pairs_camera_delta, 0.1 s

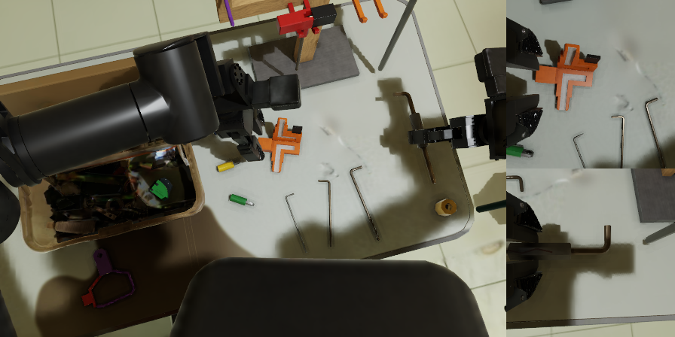R 347 -68 787, -27 -2 96, 95 -14 26, 21. L 12 -58 774, 33 28 90, -1 96 -29, 30. Camera 780, 0 -23 -97

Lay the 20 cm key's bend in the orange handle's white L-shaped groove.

R: position x=-11 y=+7 z=-7 rotation rx=-0.1 ry=-3.4 rz=+0.9 grip=-21 | L: position x=+2 y=+4 z=-4 rotation rx=-1.5 ry=+1.0 rz=-2.2 grip=-1
